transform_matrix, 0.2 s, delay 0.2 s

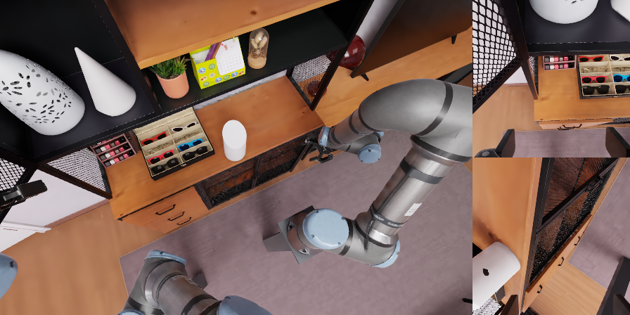R 309 -521 -357, 28 68 -67, -81 -21 -55, 88. L 377 352 129, 47 -4 -88, -3 -100 2, 87. Camera 53 -28 644, 35 -17 -92, -44 -90 0
right matrix: 0.517 -0.808 0.282 0.309 -0.699 -0.209 0.683 -0.521 -0.493 -0.551 -0.673 -0.357; gripper: 0.088
left matrix: 0.883 -0.032 0.468 0.377 -0.017 -0.999 -0.037 0.352 0.468 0.025 -0.883 0.129; gripper: 0.087

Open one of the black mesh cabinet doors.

right matrix: 0.198 -0.714 0.672 0.202 -0.643 0.423 0.639 -0.498 -0.740 -0.558 -0.375 -0.443
